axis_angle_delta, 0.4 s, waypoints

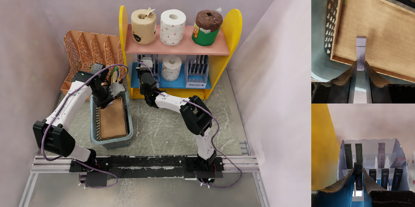R 485 25 255, 99 6 13, 6 -100 -3, 13. L 261 230 187, 16 -17 -97, -88 -47 -6, 12. Camera -178 -8 951, 51 -3 -86, -1 -100 3

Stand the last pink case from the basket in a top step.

right position: 0.0 0.0 -2.0; rotation: -0.69 0.71 0.12 3.2; gripper: 0.0
left position: 0.2 -0.1 2.5; rotation: -0.35 -0.94 0.00 5.3; gripper: 0.0
